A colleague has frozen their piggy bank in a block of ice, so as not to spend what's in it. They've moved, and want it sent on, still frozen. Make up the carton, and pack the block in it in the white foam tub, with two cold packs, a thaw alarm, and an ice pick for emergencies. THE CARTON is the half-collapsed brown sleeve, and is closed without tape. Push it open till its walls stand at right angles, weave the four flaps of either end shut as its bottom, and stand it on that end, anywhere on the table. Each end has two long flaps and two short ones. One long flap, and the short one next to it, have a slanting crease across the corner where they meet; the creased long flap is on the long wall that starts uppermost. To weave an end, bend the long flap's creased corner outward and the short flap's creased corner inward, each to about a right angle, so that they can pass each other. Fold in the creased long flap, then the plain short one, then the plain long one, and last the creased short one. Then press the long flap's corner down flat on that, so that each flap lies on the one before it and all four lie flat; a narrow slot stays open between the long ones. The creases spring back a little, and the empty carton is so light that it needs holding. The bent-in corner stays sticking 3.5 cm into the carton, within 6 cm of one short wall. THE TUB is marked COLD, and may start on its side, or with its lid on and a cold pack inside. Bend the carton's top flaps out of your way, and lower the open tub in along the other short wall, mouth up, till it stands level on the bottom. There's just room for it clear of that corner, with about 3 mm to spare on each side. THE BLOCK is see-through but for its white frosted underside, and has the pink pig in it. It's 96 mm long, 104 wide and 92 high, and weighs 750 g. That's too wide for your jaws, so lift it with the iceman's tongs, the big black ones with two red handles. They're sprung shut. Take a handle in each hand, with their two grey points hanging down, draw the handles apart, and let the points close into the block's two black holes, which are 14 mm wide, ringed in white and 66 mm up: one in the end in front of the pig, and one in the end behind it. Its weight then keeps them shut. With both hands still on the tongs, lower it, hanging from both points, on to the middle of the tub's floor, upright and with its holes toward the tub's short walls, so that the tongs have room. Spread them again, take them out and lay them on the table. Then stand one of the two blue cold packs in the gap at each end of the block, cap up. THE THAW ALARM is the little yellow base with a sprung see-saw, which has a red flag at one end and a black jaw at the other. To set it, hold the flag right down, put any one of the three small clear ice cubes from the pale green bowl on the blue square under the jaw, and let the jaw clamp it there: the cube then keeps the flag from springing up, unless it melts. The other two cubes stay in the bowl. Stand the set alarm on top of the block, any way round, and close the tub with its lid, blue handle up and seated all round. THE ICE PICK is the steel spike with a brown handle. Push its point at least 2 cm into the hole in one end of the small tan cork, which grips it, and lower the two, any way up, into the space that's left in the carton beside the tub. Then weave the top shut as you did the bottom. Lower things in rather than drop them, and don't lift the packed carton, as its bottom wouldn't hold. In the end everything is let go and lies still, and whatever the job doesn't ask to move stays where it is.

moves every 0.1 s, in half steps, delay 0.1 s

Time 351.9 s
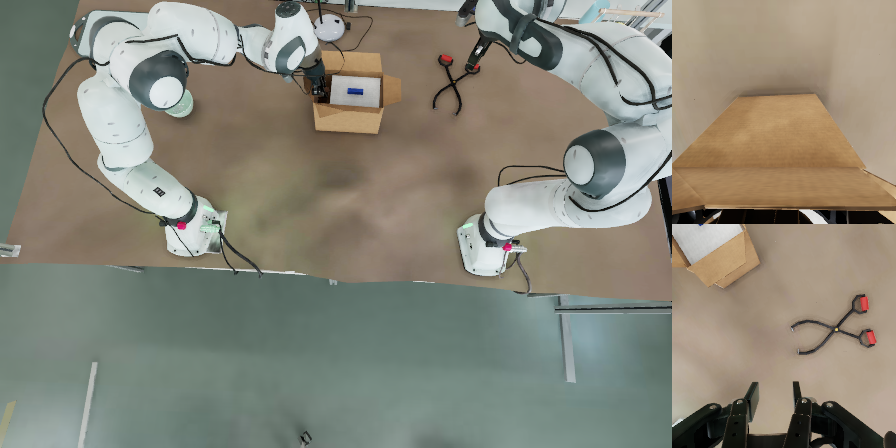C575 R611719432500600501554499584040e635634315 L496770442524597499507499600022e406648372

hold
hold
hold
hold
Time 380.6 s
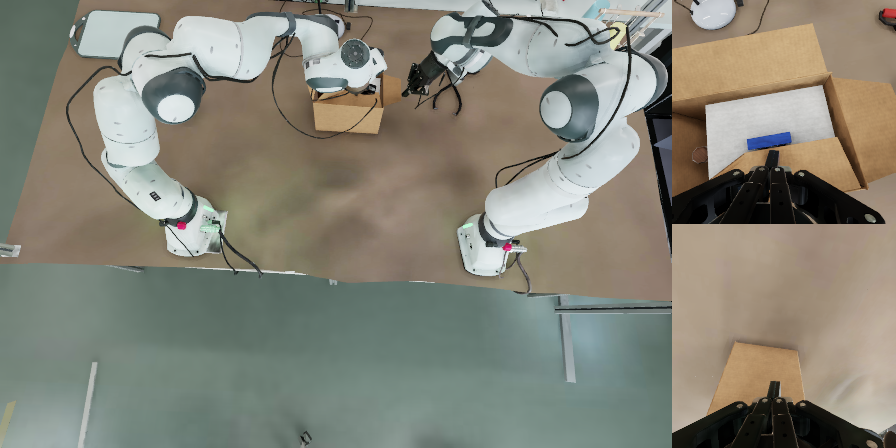C575 R565760435452587487523498403000e630639347 L525756434508592537597501476000e416652368

R430422509501508502500 L497462490497506499500
R429434502500506500500 L496432488497506499500
R429450498499506498500 L491406487497506499500
R440468497498506496500 L487404484497506499500
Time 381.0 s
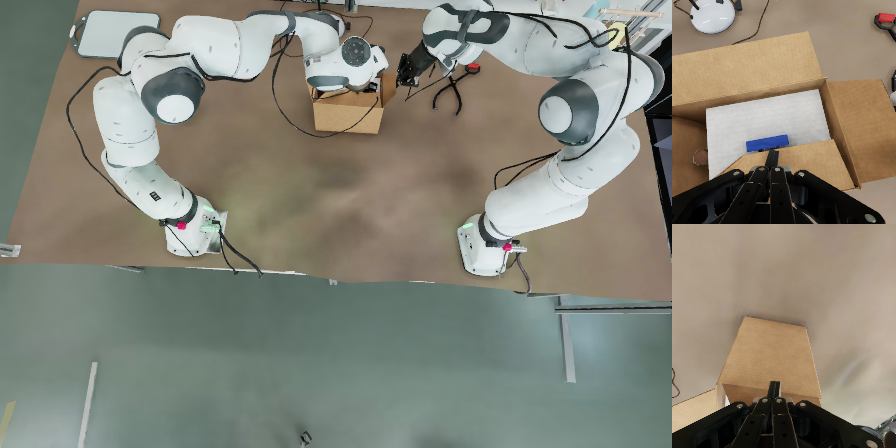C575 R554751437450586489521500402000e629639346 L526751434509592538597501475000e415651367

R434494498497504495500 L462414488
R427516501497504495500 L442432491496504500500
R431528506499504494500 L413460497494504501500
R438534511500504496500 L392480499494504501500
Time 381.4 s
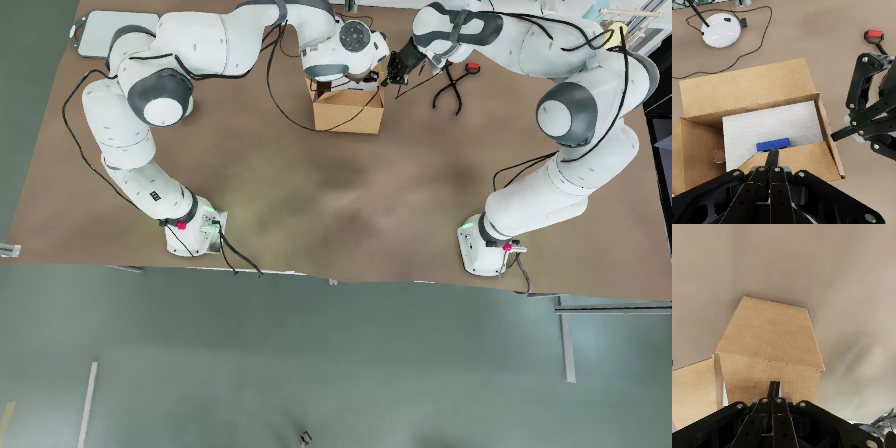C575 R544749435450586488521499402000e627640347 L523740435510592539597500475000e411647363

R446534514 L378494499494504501500
R459530516500504496500 L376496498495504498500
R468528516500504496500 L375496496496504497500
R471528515500506496500 L375494496496504497500
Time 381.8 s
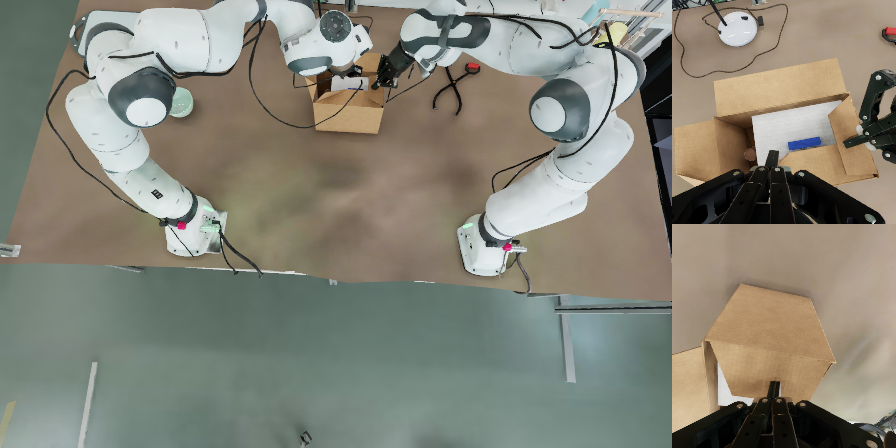C575 R538753435450586488522499402000e625642350 L508740439508592537597502475000e403642360

R478524514500506496500 L403492491498504496500
R483520511500506496500 L406492492498504496500
R488516511500504496500 L404492493498504496500
R489514510502504495500 L393494496497506495500
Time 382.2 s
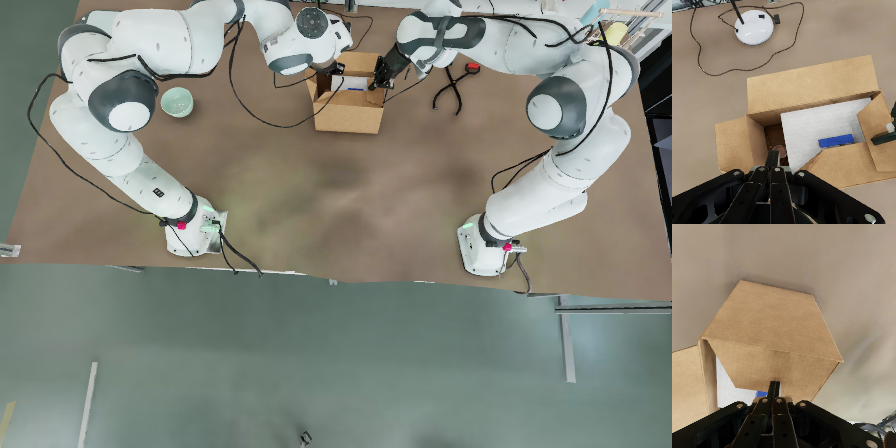C575 R537754435450586488521498402000e624642352 L496739440507592537597502475000e397639355

R492512511502504495500 L410494494497504495500
R492512511502504495500 L404494497497504495500
R492512511500506496500 L401492494
R492512511500506496500 L393492496500504496500
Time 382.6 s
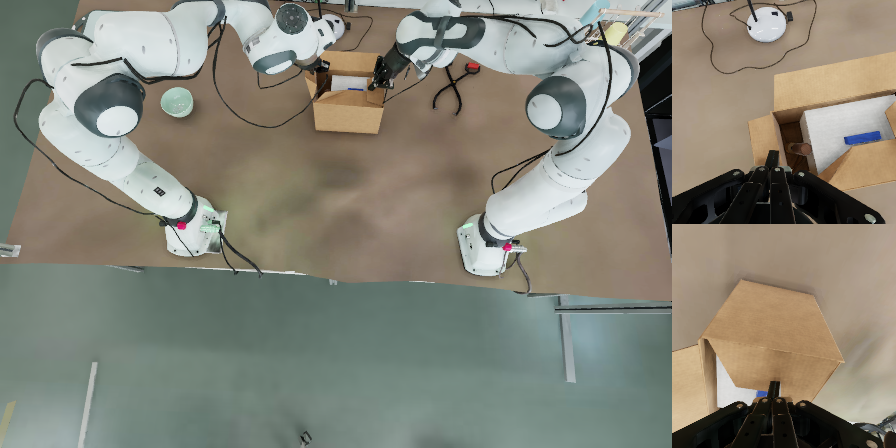C575 R537754435450586488522499402000e624642352 L485740442508593536597502475000e392637350

R492512511500506496500 L412492495500504496500
R499492512501504497500 L410492494500504496500
R507474514501504497500 L405492494499504494500
R508474512 L424494492499504494500
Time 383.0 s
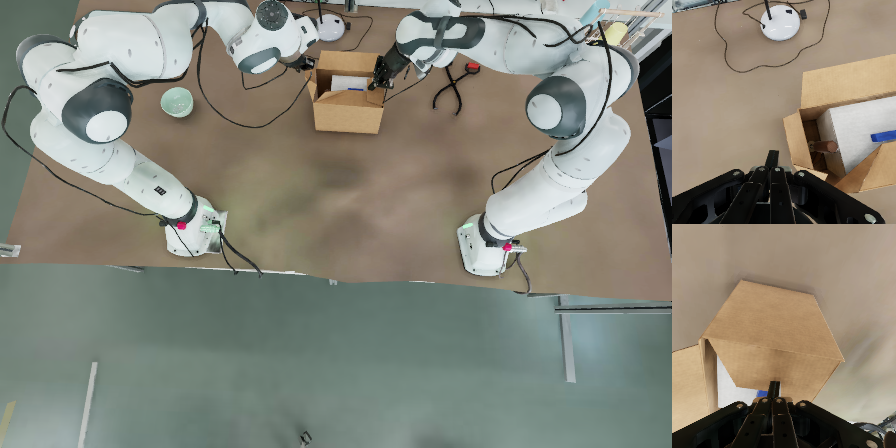C575 R536753436450586488521499402000e624642352 L474739444507593536597502474000e387635346

R511448512 L441506494499502494500
R513426509 L462518495502502495500
R513430504 L477518494500504496500
R510440529499500494500 L485530501500504496500
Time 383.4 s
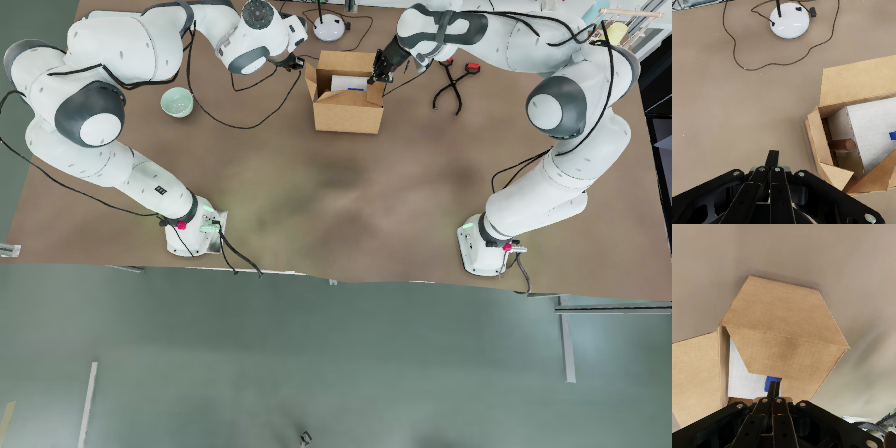C575 R535747439449585489521500402000e625642352 L468741445508593536597502474000e385635345

R508458550499496494500 L489538510
R500476574499494494500 L490534512
R494490593497494495500 L489526510
R486504606495494496500 L490514507
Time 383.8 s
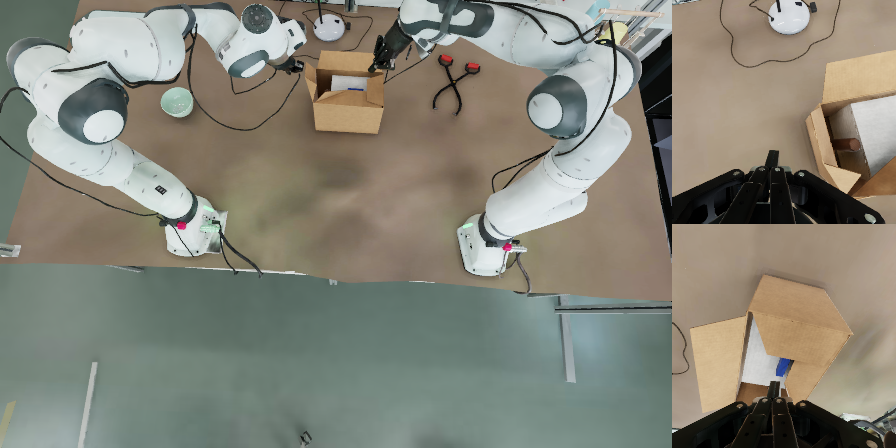C575 R536740446452587489524501403000e625644355 L467745446508593535597501474000e386635346

R487512585495496498500 L489504505
R484512587495496498500 L490500503
R483508590496494497500 L488498504
R480500598498494496500 L488498504
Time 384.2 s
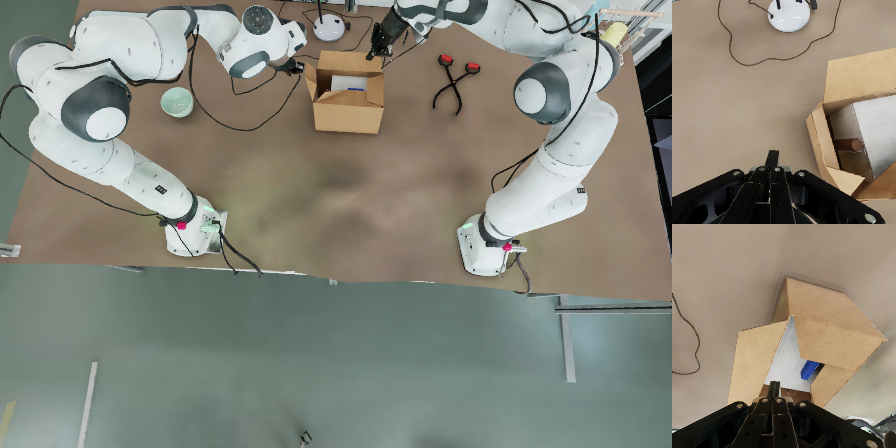C575 R534742458452587487527500404000e623651366 L468746446508593535597501474000e387635347

R484498578498496496500 L488498504
R481500582498496496500 L488498504
R479502587497494495500 L488498504
R477500597497494495500 L487500502
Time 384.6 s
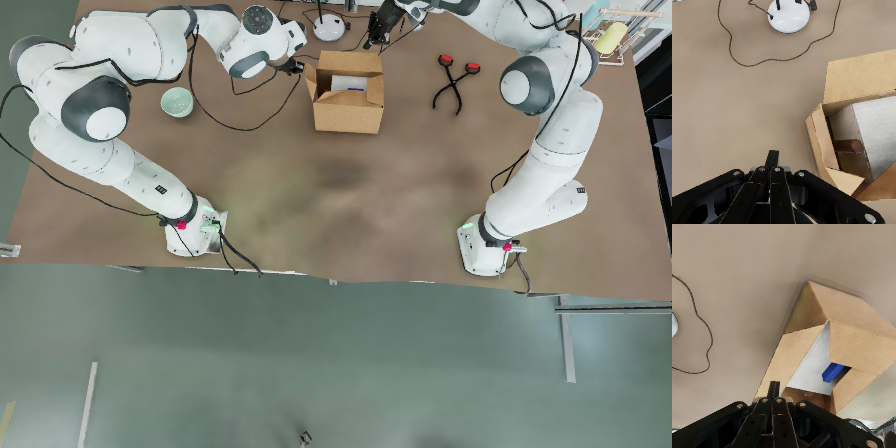C575 R532741469454587485531500405000e620660375 L468746446509593535597500474000e387635347

R477502597498496496500 L488500499
R477506592499496498500 L491500496
R472530564 L495496494
R467550537 L497494495
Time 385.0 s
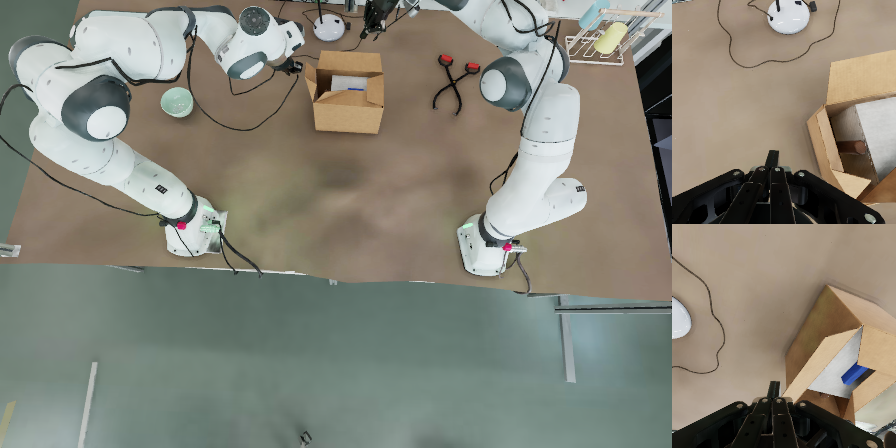C575 R529742479455588482535499406000e616673384 L467747447510593536596500473000e386635347

R461570515 L497492495
R458578501 L497492495
R461572502503504496500 L497492495
R465554498503506496500 L497492495
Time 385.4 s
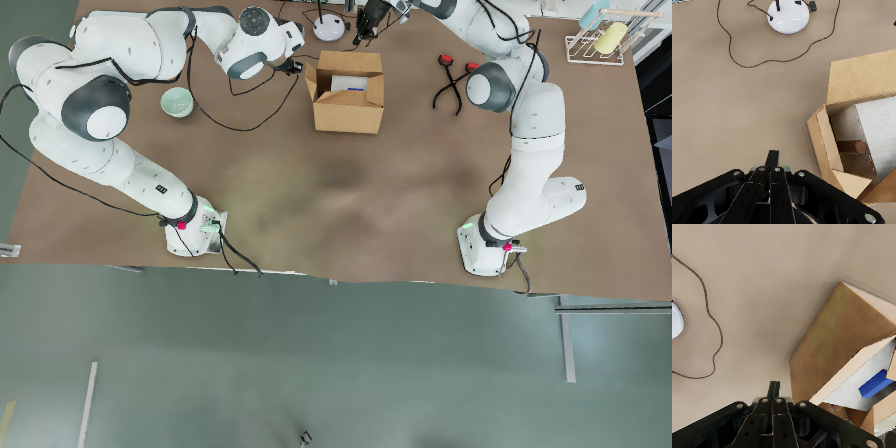C575 R522754479455587481536498407000e612681387 L467747447510593536596500473000e386635347

R470540493503506496500 L497492495
R471508474503506496500 L497492495
R473482455503506496500 L497494495
R482454438 L497496495
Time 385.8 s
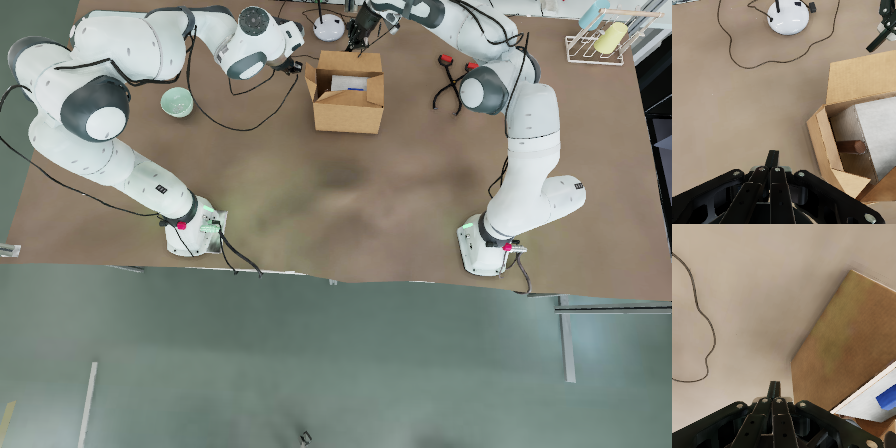C575 R516760477455587482535498406000e609682387 L466746447510593536596500473000e386635347

R494432422 L498500496
R515430410
R530440400
R523464396e533384423
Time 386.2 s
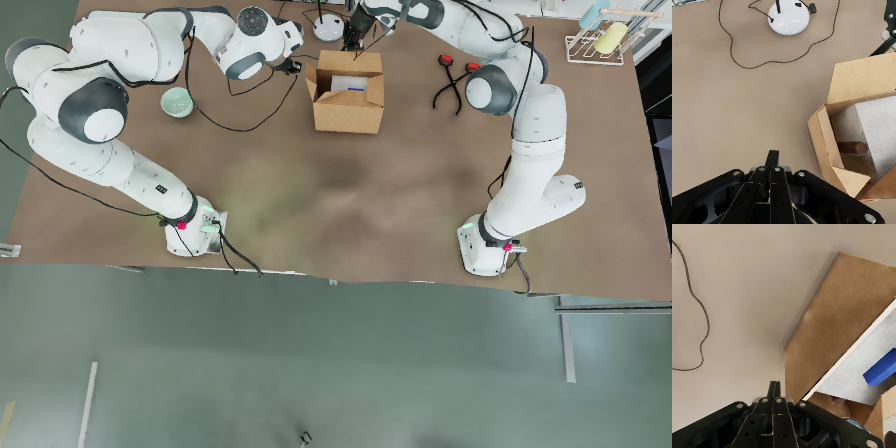C575 R513752468457589484535500406000e610673381 L466746446510593536596500473000e386635346

R515484398496504502500e525404429
R507496413
R505508430
R503512445
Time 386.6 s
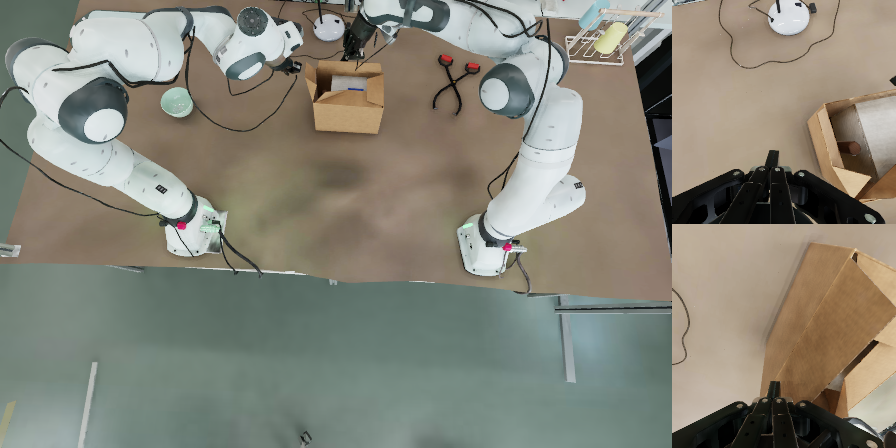C575 R513751457457589483534499406000e612663375 L466746446510593536596500473000e386635346

R501512454
R500510460
R500506464
R501508466
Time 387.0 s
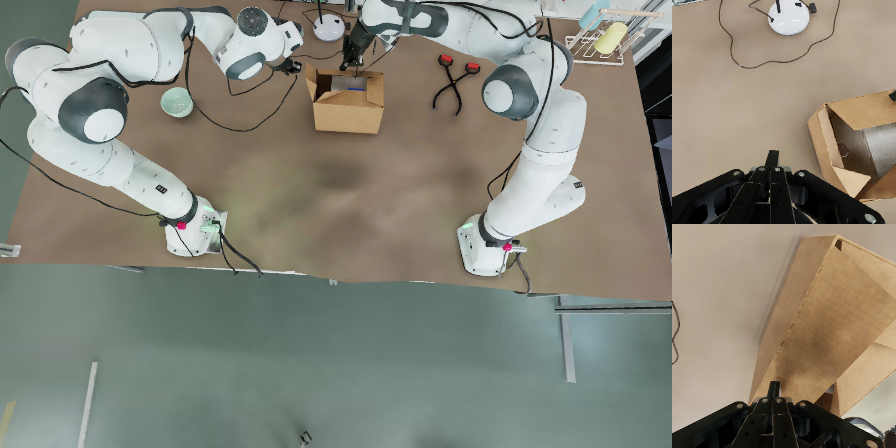C575 R512753454457589484534499406000e612661373 L466746446510593536596500473000e386635346

R502508465
R503512467
R505514466
R506510468
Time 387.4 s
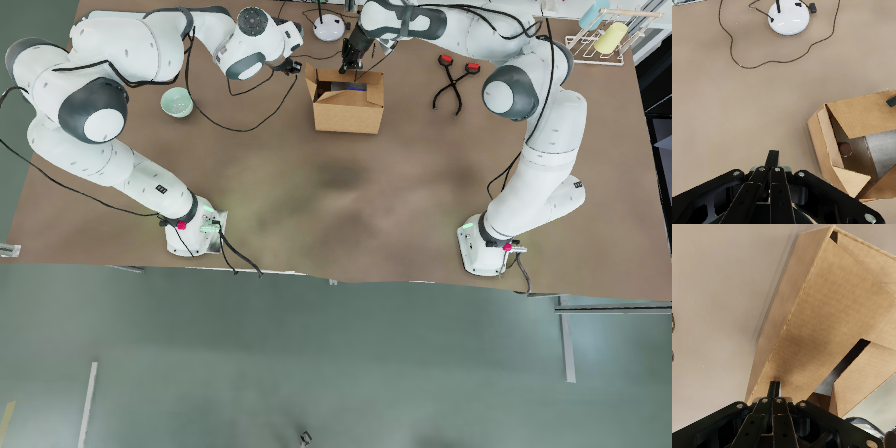C575 R512755452457589484533499406000e611660372 L466746446510593536596500473000e386635346

R505506470
R506506472
R507506474
R507506474
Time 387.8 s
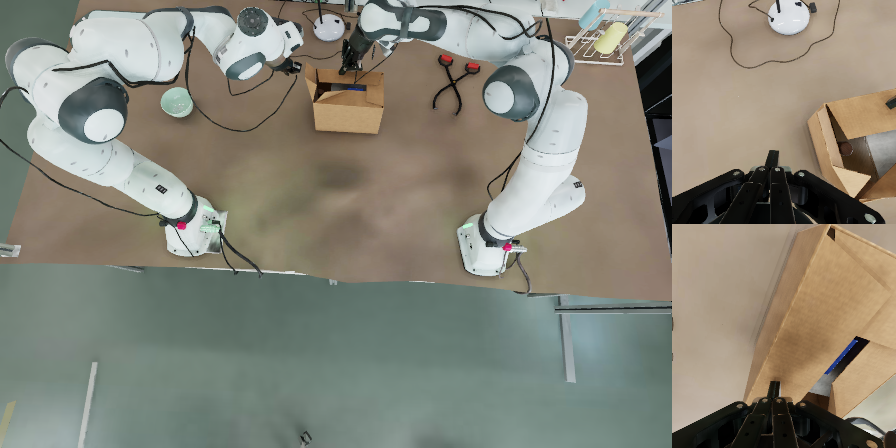C575 R512755452457589484533499406000e612660372 L466746446510593536596500473000e386635346

R507506474
R507504478
R507502483
R506502486
